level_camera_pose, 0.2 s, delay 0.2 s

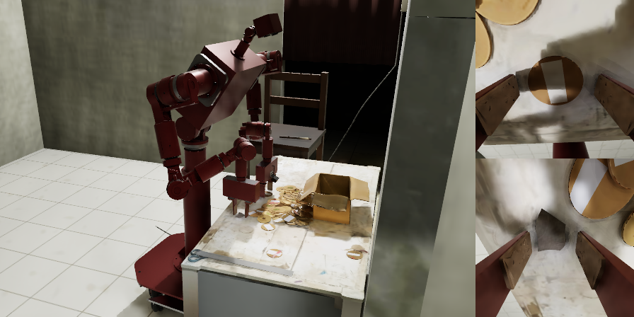R 13 820 1623, 0 100 1, 89 0 -46, 43. L 127 824 1841, 0 100 1, -45 0 -89, 74. Base. Head 0 70. Camera 841, 0 34 94, 100 0 0
R503705656500600501589500454043 L532706710500600501455500411074 B500500500 E500500

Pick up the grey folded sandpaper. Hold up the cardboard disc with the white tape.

L530706710499600500455500411074
